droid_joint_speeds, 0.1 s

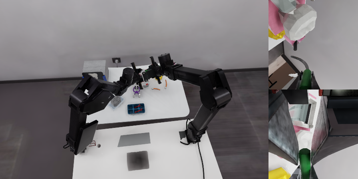R joints 20 99 56 -2 -14 -92, 410 -117 160, 54 47 -70, 67 25 69, 11. L joints -42 121 64 37 4 -128, 402 -93 160, 62 -69 -37, 68 24 69, 13. Camera -115 12 931, 46 -3 -89, -10 -100 -2

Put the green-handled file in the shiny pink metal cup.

[0.00, 0.00, 0.00, 0.00, 0.00, 0.00, 1.00, 0.01, -0.02, 0.02, -0.08, 0.04, 0.06, 0.74]
